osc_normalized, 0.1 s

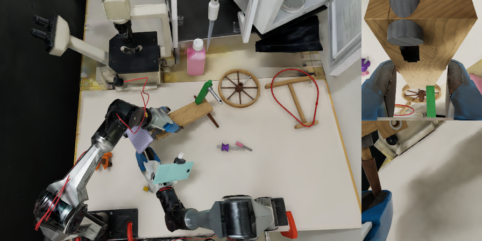R 252 113 66, 89 32 -32, 7 -79 -61, 12. L 339 -5 133, 20 -33 -92, 87 50 1, 69. Camera 46 -24 984, 32 -1 -95, -7 -100 -1

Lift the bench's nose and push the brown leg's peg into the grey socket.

[0.001, -0.004, 0.003, 0.000, 0.000, 0.000, 1.00, 0.000, 0.000, 0.000, 0.000, 0.000, 0.000, 0.56]
